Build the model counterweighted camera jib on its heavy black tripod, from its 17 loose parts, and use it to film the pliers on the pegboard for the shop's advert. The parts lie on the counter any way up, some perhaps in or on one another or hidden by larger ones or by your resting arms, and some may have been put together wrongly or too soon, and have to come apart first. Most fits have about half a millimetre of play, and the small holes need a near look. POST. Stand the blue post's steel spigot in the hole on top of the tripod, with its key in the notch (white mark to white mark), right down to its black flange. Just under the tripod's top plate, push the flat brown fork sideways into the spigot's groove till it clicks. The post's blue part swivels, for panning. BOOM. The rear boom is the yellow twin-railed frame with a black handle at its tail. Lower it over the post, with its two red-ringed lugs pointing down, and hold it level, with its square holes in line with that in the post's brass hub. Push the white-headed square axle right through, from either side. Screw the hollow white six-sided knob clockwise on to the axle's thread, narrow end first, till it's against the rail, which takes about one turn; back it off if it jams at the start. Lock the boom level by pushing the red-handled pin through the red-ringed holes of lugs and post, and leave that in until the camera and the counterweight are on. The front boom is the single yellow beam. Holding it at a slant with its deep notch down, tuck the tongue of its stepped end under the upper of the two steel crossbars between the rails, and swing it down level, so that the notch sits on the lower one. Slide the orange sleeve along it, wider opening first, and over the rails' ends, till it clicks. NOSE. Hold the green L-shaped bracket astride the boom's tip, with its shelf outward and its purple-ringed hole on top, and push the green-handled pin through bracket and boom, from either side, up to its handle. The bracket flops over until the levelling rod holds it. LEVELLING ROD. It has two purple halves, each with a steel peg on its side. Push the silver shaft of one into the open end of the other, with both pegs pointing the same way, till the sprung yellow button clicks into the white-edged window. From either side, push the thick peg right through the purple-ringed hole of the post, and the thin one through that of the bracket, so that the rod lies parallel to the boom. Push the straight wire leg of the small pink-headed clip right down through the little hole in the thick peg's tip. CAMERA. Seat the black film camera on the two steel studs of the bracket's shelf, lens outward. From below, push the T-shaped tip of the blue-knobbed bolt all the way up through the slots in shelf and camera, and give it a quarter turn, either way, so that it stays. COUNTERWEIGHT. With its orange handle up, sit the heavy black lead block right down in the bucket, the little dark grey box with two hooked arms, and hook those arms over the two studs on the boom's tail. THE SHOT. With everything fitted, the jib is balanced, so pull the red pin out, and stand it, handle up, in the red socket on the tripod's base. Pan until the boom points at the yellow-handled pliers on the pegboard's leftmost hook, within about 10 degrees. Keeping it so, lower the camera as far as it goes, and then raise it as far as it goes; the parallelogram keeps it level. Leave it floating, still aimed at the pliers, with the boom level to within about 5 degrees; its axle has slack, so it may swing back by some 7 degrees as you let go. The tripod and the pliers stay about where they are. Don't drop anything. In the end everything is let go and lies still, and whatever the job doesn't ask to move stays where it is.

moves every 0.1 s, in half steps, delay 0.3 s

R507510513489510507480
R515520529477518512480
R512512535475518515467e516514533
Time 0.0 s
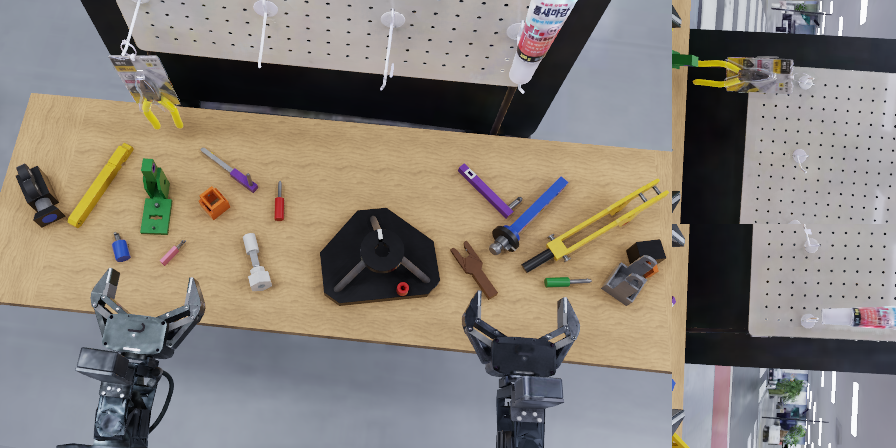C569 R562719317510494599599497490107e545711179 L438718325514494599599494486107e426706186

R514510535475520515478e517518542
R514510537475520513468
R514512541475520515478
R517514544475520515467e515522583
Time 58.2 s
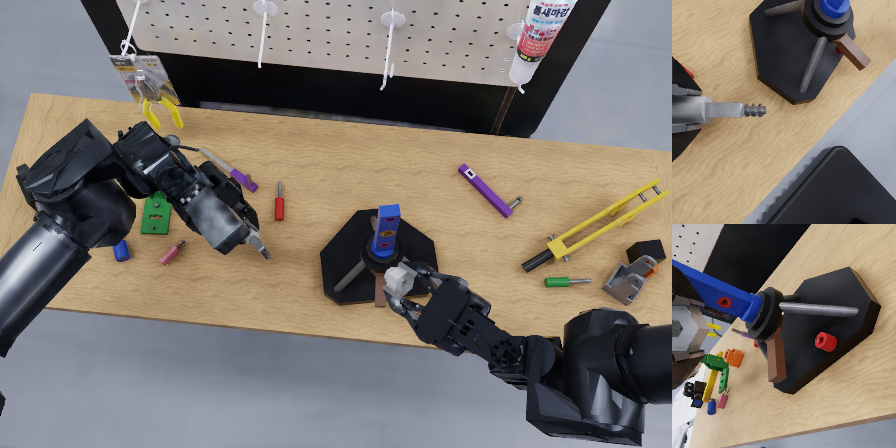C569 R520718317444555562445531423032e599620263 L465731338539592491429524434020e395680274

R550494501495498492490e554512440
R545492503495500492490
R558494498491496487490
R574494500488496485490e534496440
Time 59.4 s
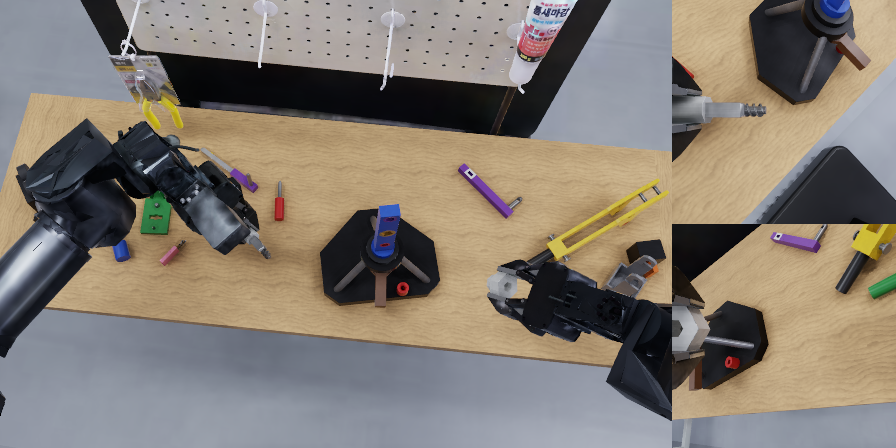C569 R556719315457580541462526411032e613615241 L465731338539592491429524434020e395680274

R515558506479490472490e463516570
R499562510479490472490
R493560509479490474490
R495552507482492480490
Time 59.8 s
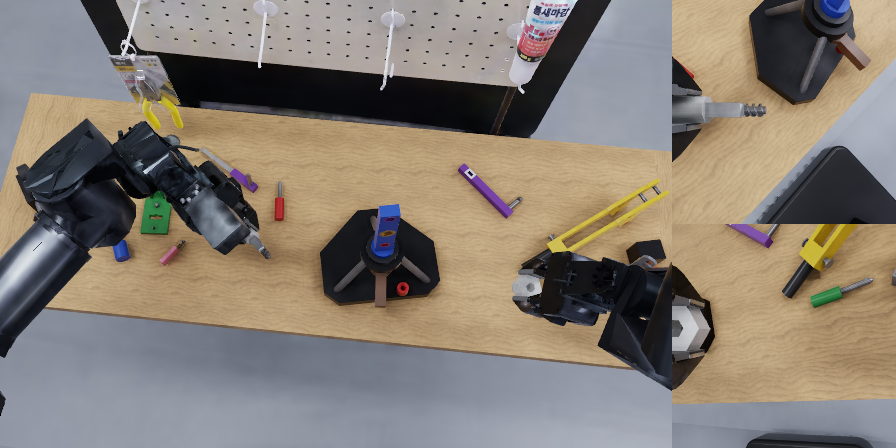C569 R564727316473593526474518405032e607614249 L465731338539592491429524434020e395680274

R496544504486494483490
R498524504493496491490
R496520502493496493490
R498522504493496491490
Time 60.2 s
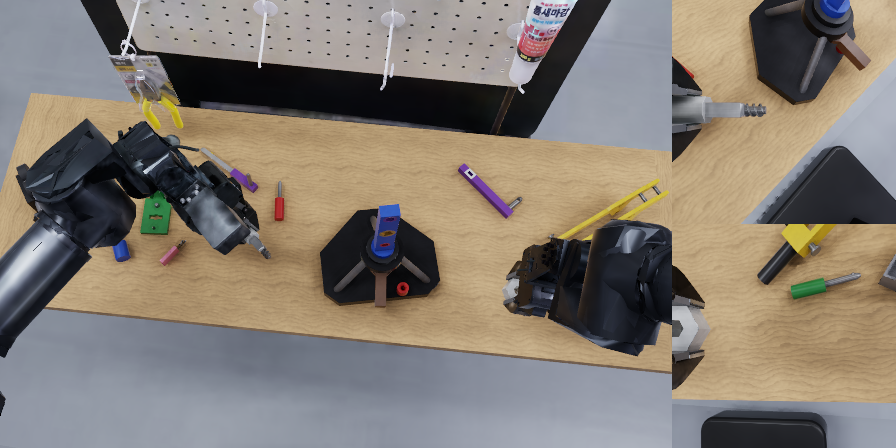C569 R564738317488599511482509402032e596617264 L465731338539592491429524434020e395680274

R496522502493496491490
R498518500493498493490
R498516500493498495490
R498516502495498494490
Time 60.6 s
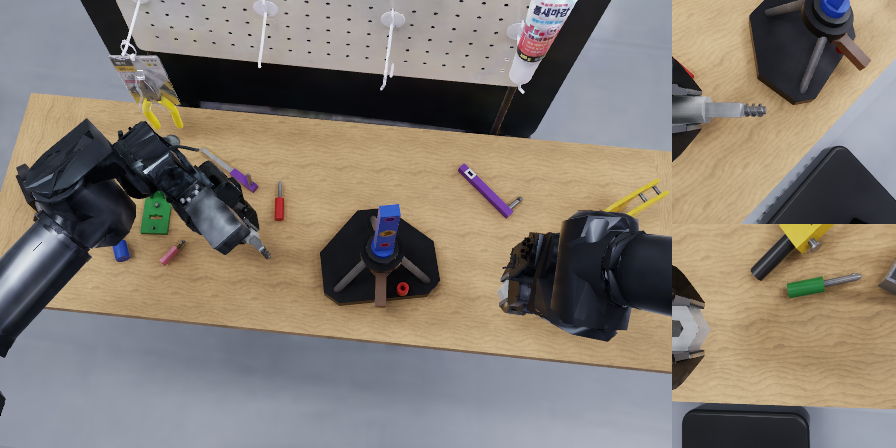C569 R563742318495600506486505401032e590619270 L465731338539592491429524434020e395680274

R498516502495498492490
R498514502495498494490
R498508502e496512504
hold
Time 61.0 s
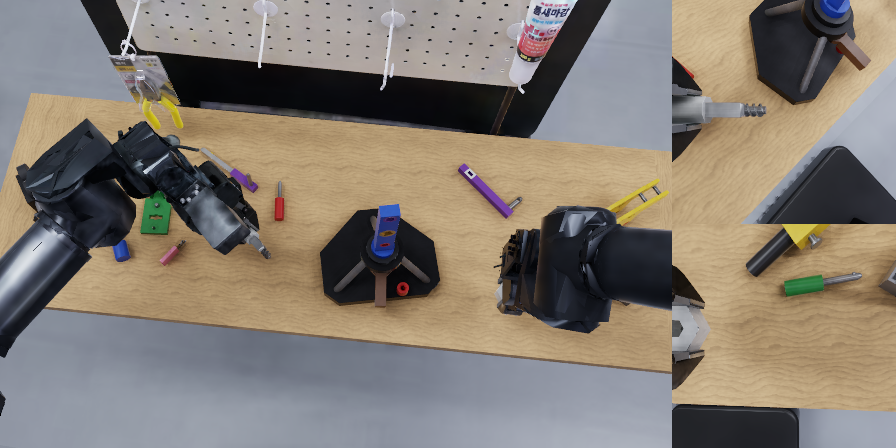C569 R563746318499600502488502401032e586621273 L465731338539592491429524434020e395680274

hold
hold
hold
hold
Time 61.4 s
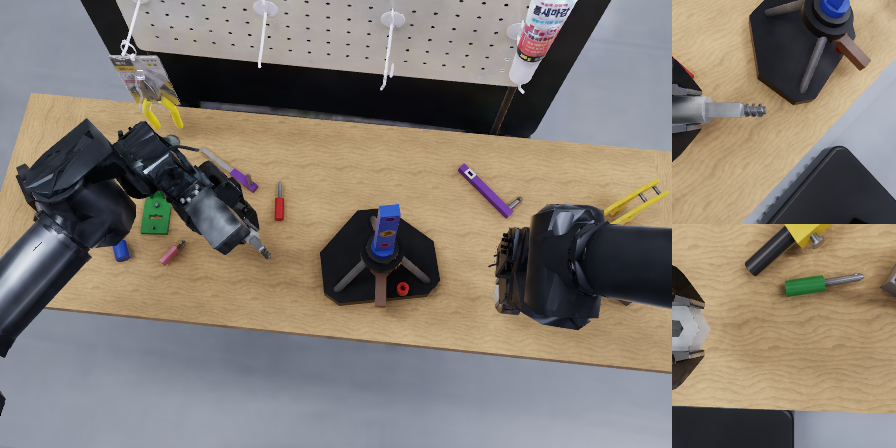C569 R563747319501600501488501401032e585623275 L465731338539592491429524434020e395680274

hold
R500514500
R500526500
R498526498
R498520500500498502490
R498512502
R500512500
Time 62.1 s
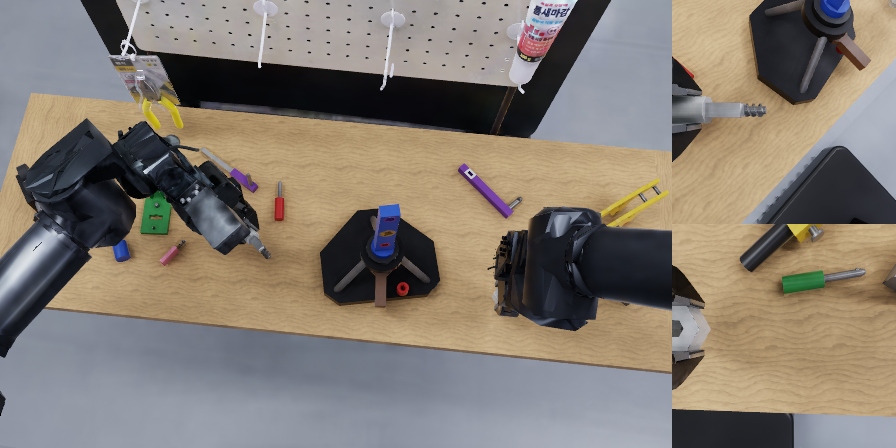C569 R563750318501600500488501401032e585625276 L465731338539592491429524434020e395680274

R500514500
R500512498
R498512500
R498514500
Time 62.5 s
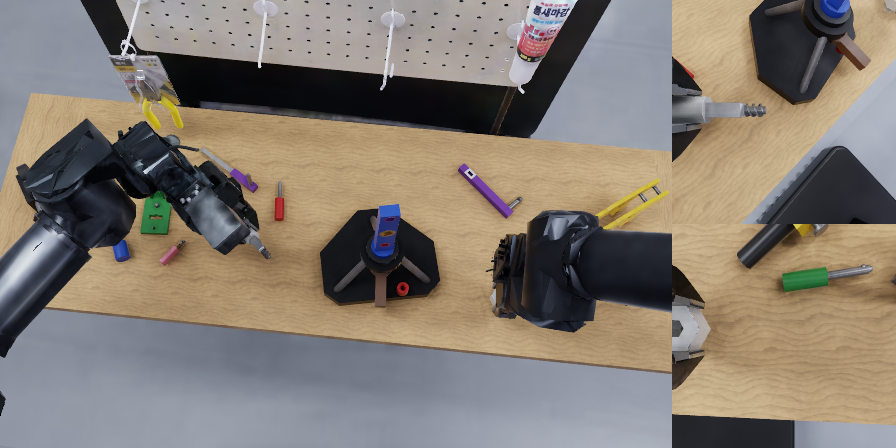C569 R563753318500600501489501401032e584628276 L465731338539592491429524434020e395680274

R498508500
hold
hold
hold
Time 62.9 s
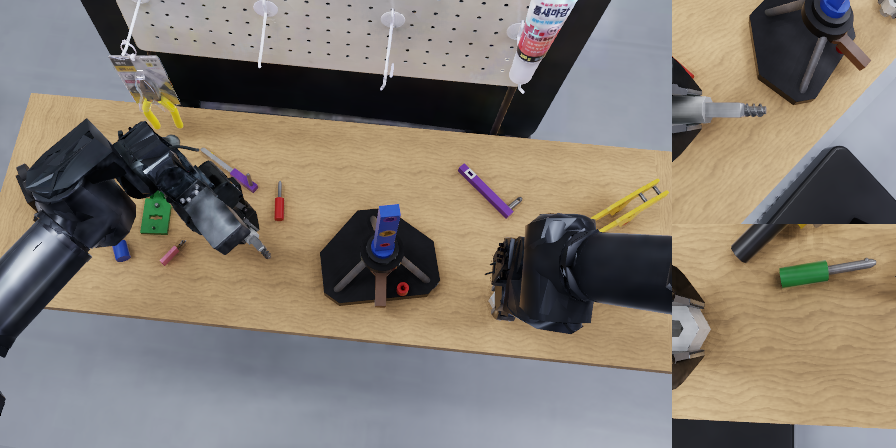C569 R563755318500600500488500401032e584629277 L465731338539592491429524434020e395680274

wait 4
R500500500500498500514
R500500500500498500512
R500500500500500500509
hold
hold
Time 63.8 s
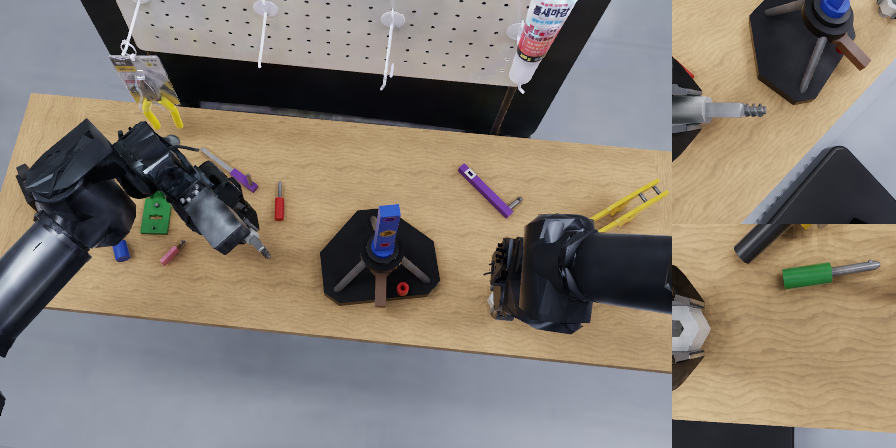C569 R563756319500600501490501401036e584630277 L465731338539592491429524434020e395680274

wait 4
R502488498
R502474498
R504458500
R506448499
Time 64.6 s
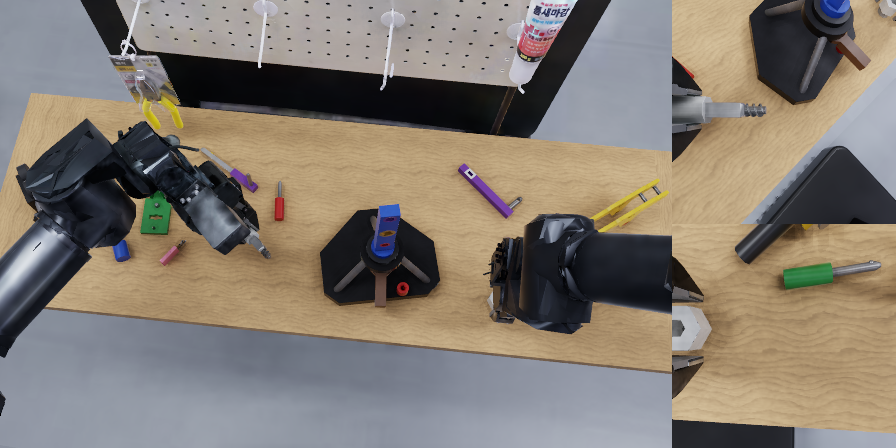C569 R562755319500600501490501401042e584629277 L465731338539592491429524434020e395680274

R531452507501494494500
R554462514501488488500
R556472512501488488500
R558478516503486488500
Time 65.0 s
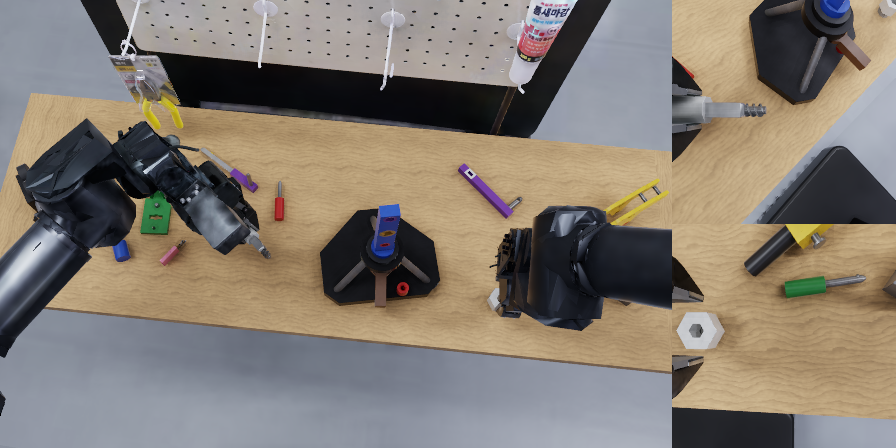C569 R564747319501600501491501400042e585623274 L465731338539592491429524434020e395680274

R564480517502484486500
R570482519502486486500
R543488511501492492500e519502488
R544492515503490488500e519508492
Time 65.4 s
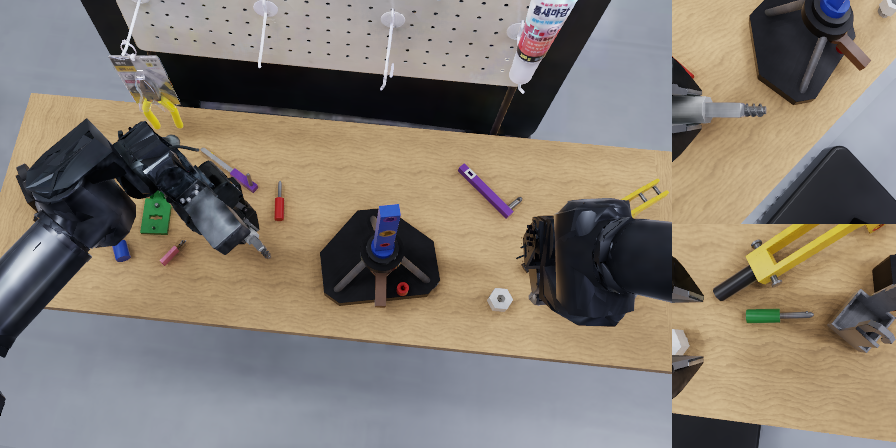C569 R575741322510599503502503400042e586618272 L465731338539592491429524434020e395680274

R551492525504482483500
R548492521502484486500
R543498526502482482500
R540504536504476477500
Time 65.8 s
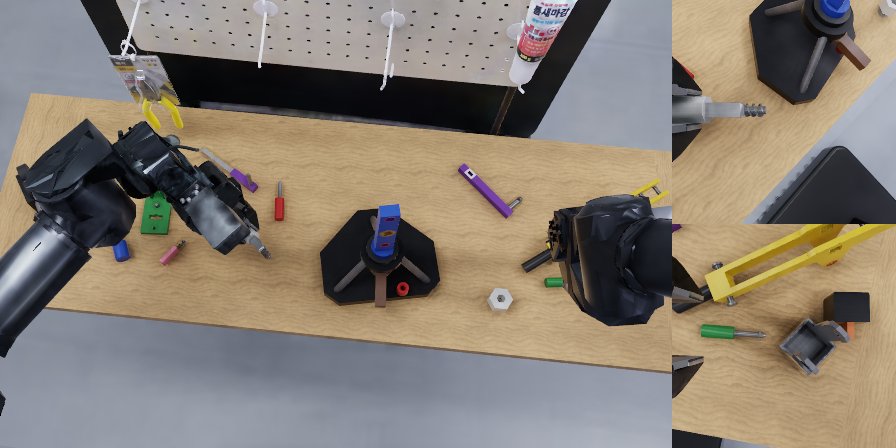C569 R587738327519598507512505401042e588618271 L465731338539592491429524434020e395680274

R522506520501486486500e506522503
R512514517501488488500e507528505
R499520528503484488500
R497518526502484486500
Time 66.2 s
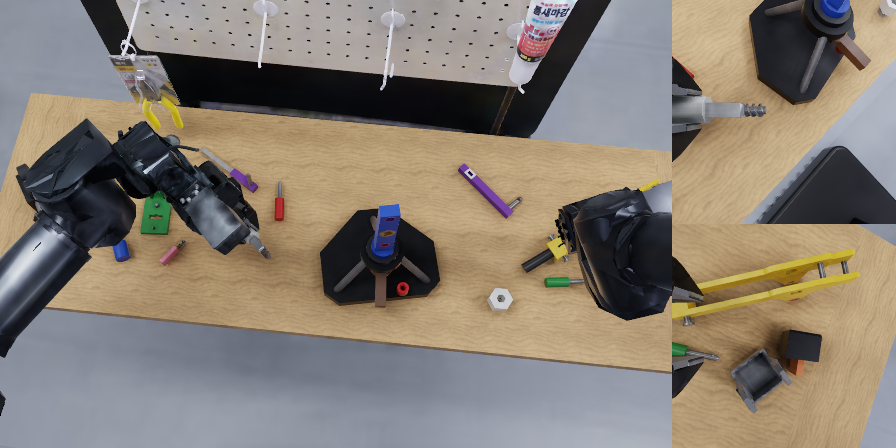C569 R595737333531594513527504404042e585619273 L465731338539592491429524434020e395680274

R500514522503488488500
R502514516501490490500e499524508
R501512512499492492500e504522504
R497512508499494494500
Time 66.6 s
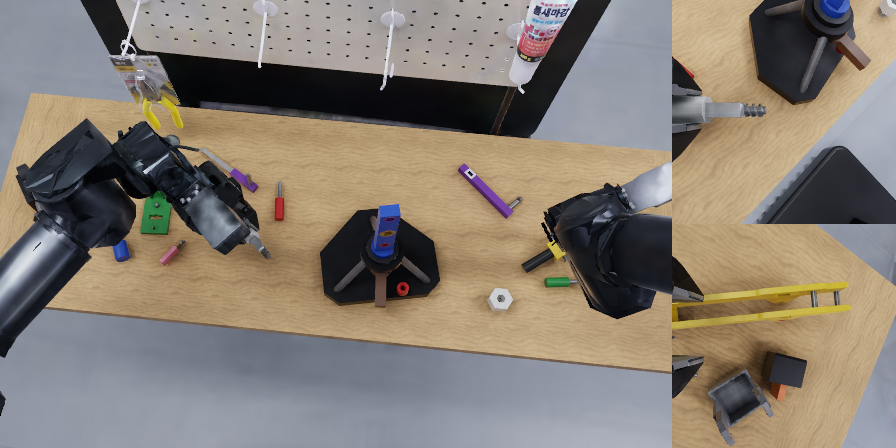C569 R596740338538591518537503407042e584623275 L465731338539592491429524434020e395680274

R497508512501492494500
R497510512501492494500
R501510510501494494500
R500506504
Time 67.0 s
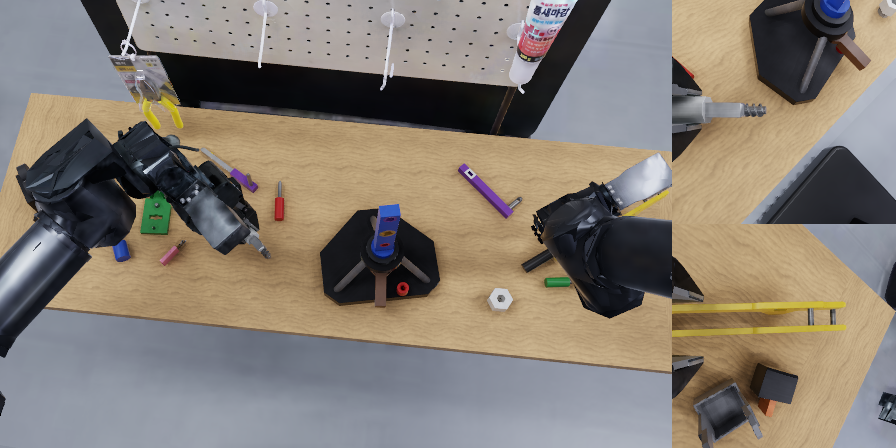C569 R596742341542588521543501410042e583627277 L465731338539592491429524434020e395680274

hold
hold
hold
hold
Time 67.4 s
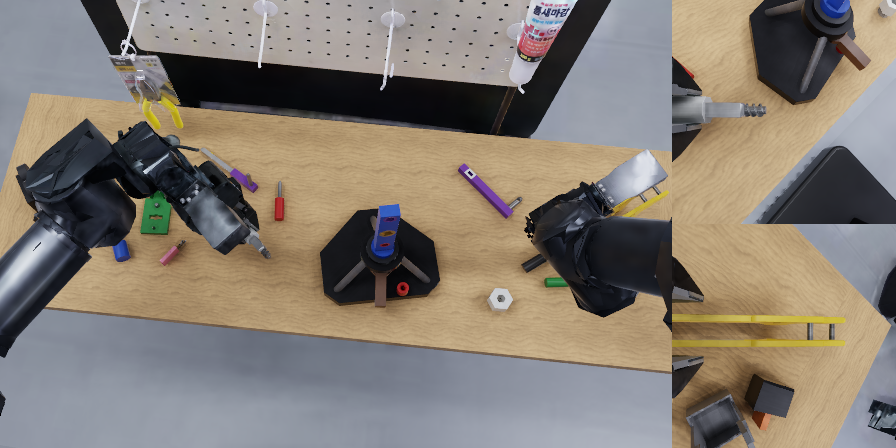C569 R595743343544587524546501411042e581629278 L465731338539592491429524434020e395680274

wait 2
R510522503
R521542508
R521544508
R517534508
R513524507
R509520505
R502510504498500502460
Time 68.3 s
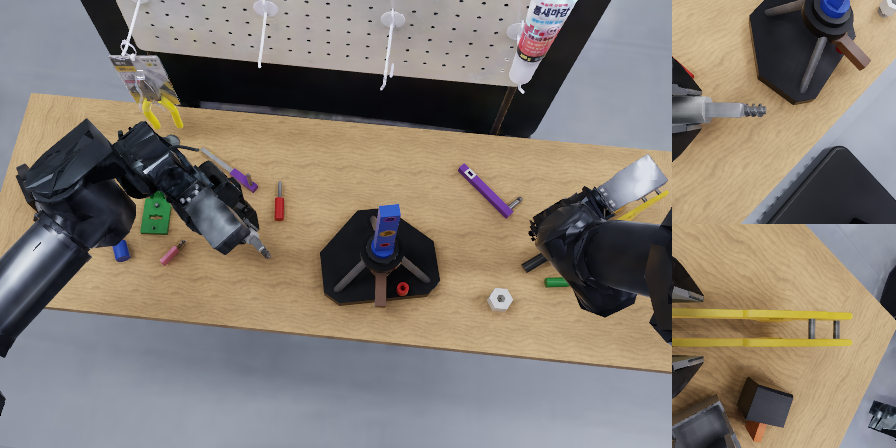C569 R599750345544586524546500411042e581634279 L465731338539592491429524434020e395680274

R498504502498500502460
R498498502500500500471
R498500502500500500471
R498500502500500500471
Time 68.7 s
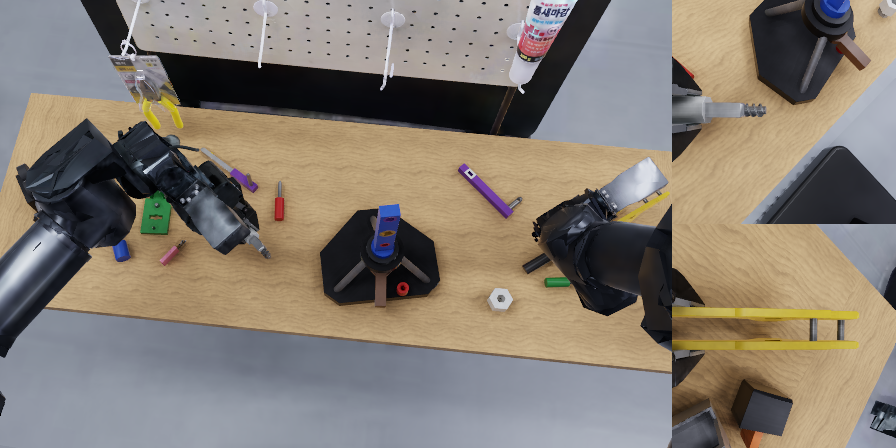C569 R601753345544587523546500411029e581638280 L465731338539592491429524434020e395680274

R498490502
R498480500
R498470502
R502466502
R502454504
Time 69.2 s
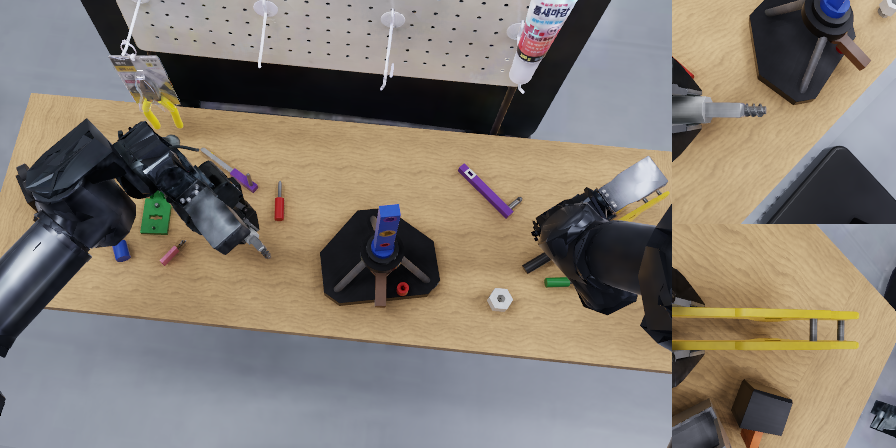C569 R600752345544587523547500412029e581637280 L465731338539592491429524434020e395680274

R502446502
R500464504
R500488502
hold
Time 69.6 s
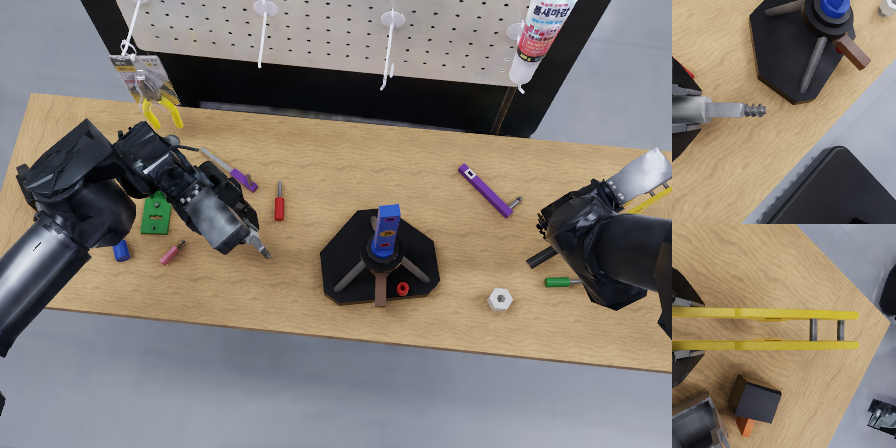C569 R600745345544587523546499411029e582632278 L465731338539592491429524434020e395680274

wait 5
R492486499503506510490 L471494493
R484472498506514521490 L444486484
R482468504506514521490 L440486486
R478470504506512521490 L442486484
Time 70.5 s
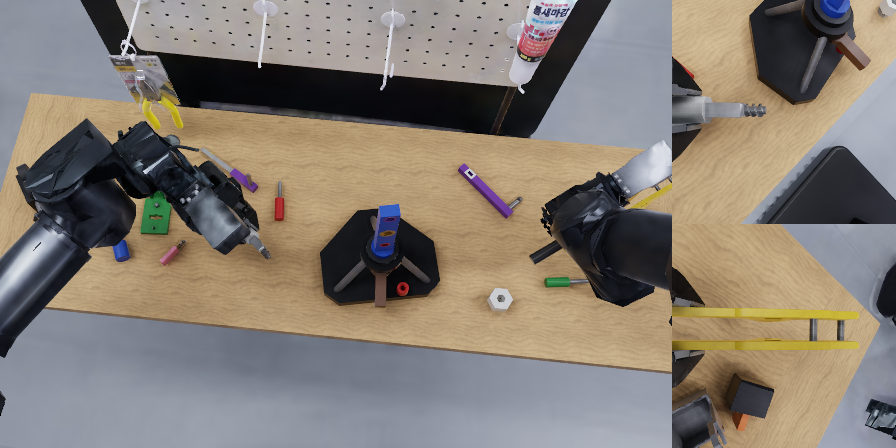C569 R601742346544587523546500411029e582629278 L465731338539592491429524434020e395680274

R478468500509514523490 L437484478
R480470502508512521490 L440484482
R478466502507514525490 L469492491
R472460501509518531490 L492500497
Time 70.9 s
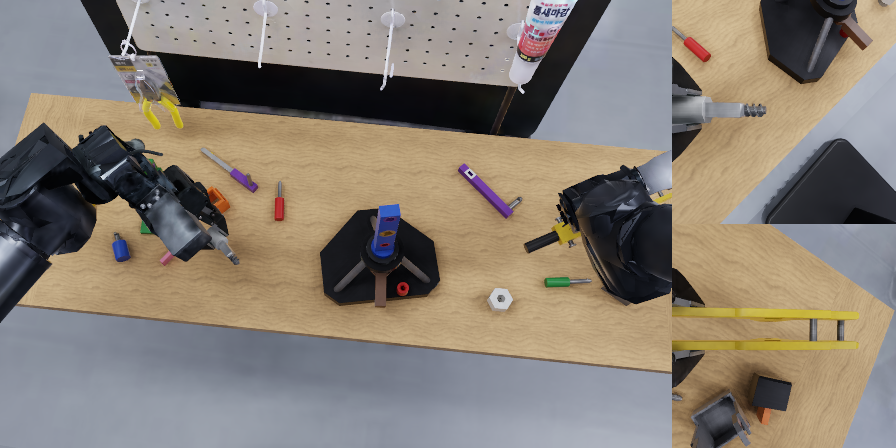C569 R597736345532592522535510407029e589624273 L453728335539592491428524434020e387677269

R474454503511522531490
R472456503511522531490
R472458505511522531490
R472460503511522531490
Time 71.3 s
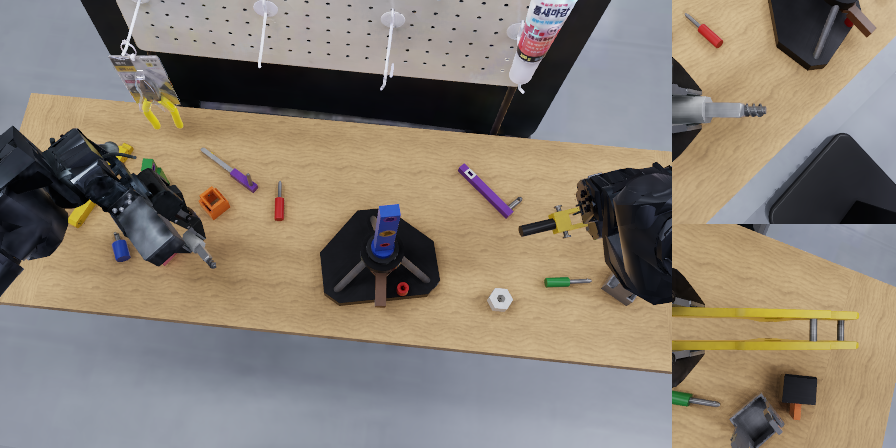C569 R593729344516596524520521404029e596621266 L447726333539592491429524434020e383674266

R472462503511522529490e538508460
R474464501511522529490
R470468501511524531490
R474468501513524529490
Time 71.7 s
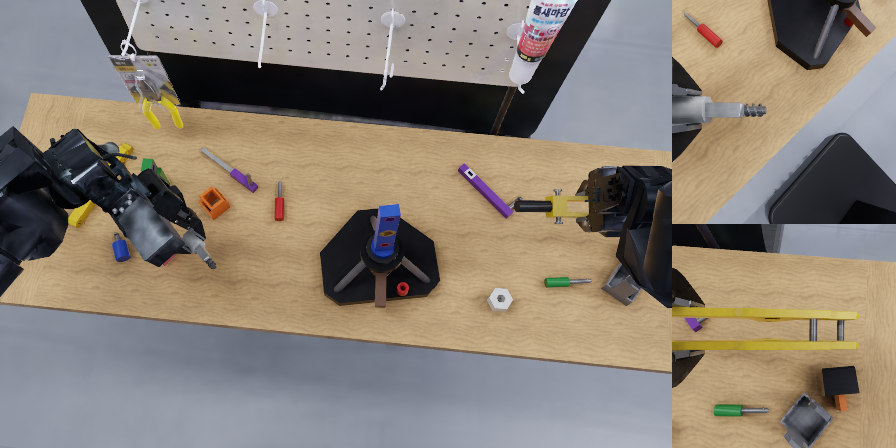C569 R588721344499595530498530405029e603620258 L447727333539592491429524434020e383674266

R474468501513524527490
R474470501511524527490
R472470501511524527490
R476472501511526527490
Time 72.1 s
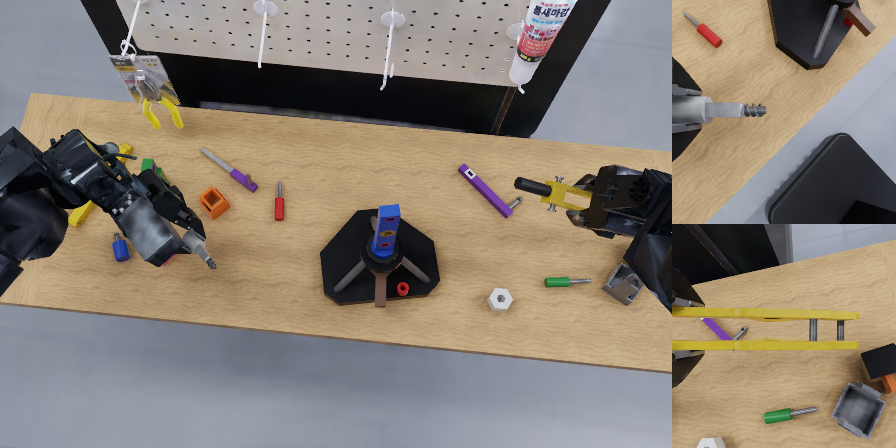C569 R583715343485591540473535410029e610623250 L447727333539592491429524434020e383674266

R476472501511526525490
R476472501509528525490
R474474499509528525490
R476476499509528523490
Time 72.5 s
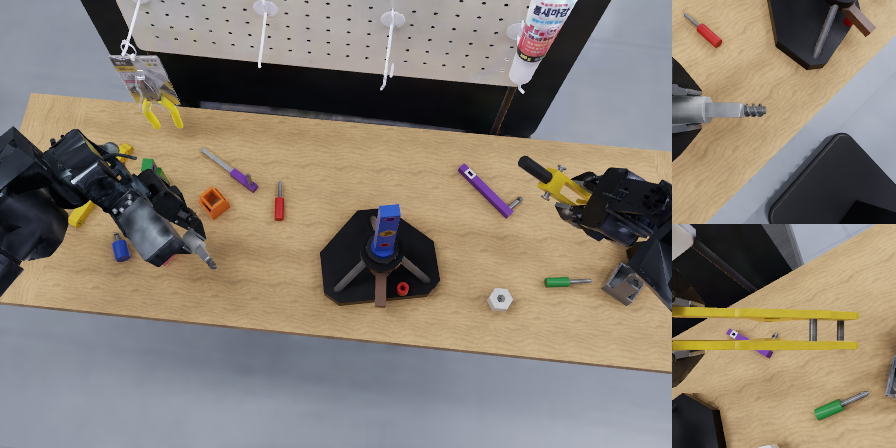C569 R579710343477583550449534421029e615626244 L447727333539592491429524434020e383674266

R474478497507528523490
R474476499507528523490
R476476499507528523490
R476476499507530523490
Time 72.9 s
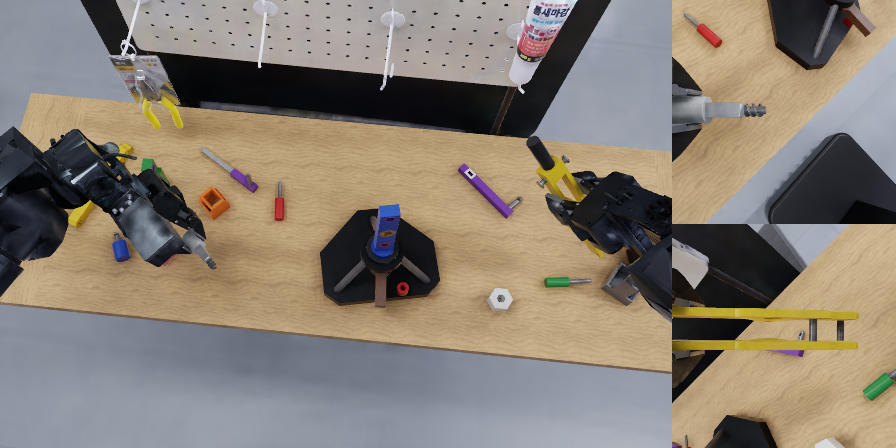C569 R575706343475576559430528434029e617628240 L447727333539592491429524434020e383674266

R476478497504530522490
R476478497504530522490
R476478499502530522490
R476478497500530522490
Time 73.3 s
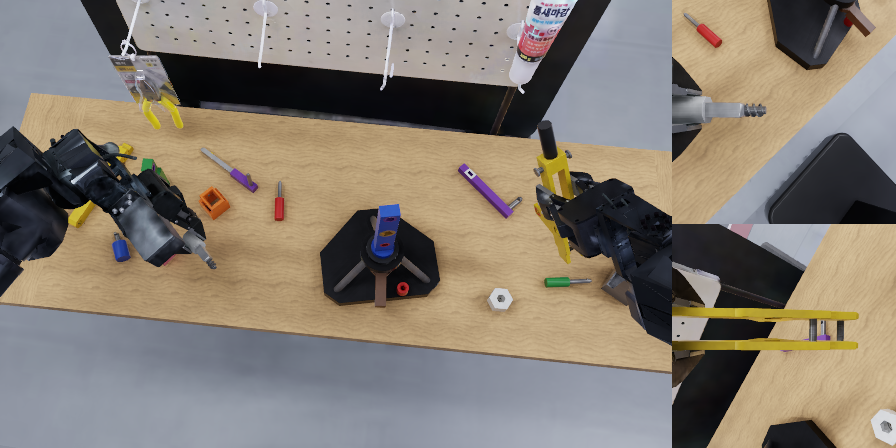C569 R570700343478569569411515456029e619631236 L447727333539592491429524434020e383674266

R476476499500532520490e502516502
R476478497498532520490e501516506
R474478497498530520490
R474480497498530520490
